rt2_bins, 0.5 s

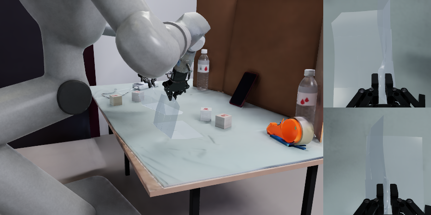R 342 -84 134, 11 52 -85, 98 -21 -1, 9. L 428 203 112, -1 -53 -85, -100 1 0, 8. Camera -271 -976 416, 51 81 -29, 84 -54 0

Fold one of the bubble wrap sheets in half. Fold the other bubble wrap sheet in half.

0 186 113 79 128 128 128 255 176 123 87 129 128 128 255
